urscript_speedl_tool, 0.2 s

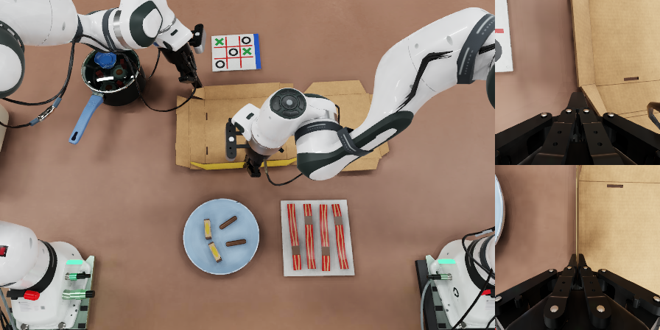R -14 1002 393, -25 97 2, -5 -3 100, 4. L -166 994 649, 32 92 -24, -3 -25 -97, 0. Camera 1032, -1 93 36, 100 1 0

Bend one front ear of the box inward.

speedl(in_tool([-0.002, 0.001, 0.001, 0.00, 0.00, 0.00]), a=5) # right
rq_move(255) # right
speedl(in_tool([0.008, 0.015, -0.011, 0.00, 0.00, 0.00]), a=5) # left
rq_move(255) # left
